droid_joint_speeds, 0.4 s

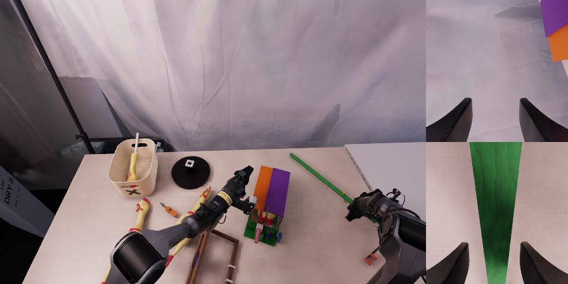R joints -34 112 -61 16 15 97, 370 -529 57, 46 -22 -86, -45 77 -44, 45. L joints -45 112 -62 0 -38 97, 408 -75 246, 75 -66 -6, 7 17 -98, 44. Camera -63 51 894, 70 -1 -71, -3 -100 -2

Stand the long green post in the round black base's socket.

[0.01, 0.00, -0.01, -0.06, 0.01, 0.07, 1.00, 0.00, 0.00, 0.00, 0.00, 0.00, 0.00, 0.55]
